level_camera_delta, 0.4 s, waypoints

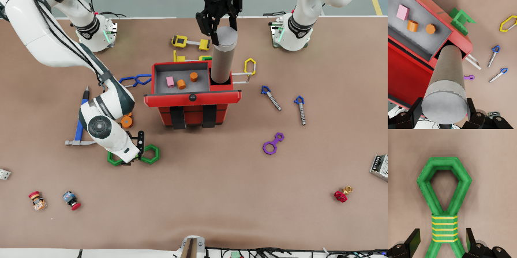R -292 987 240, 0 100 1, 5 1 -100, 70. L 77 519 461, 23 94 -25, 74 0 67, 66. Camera 1039, -2 94 33, 100 2 0

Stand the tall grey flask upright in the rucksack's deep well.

R500500500500500500501 L501638500498499502460
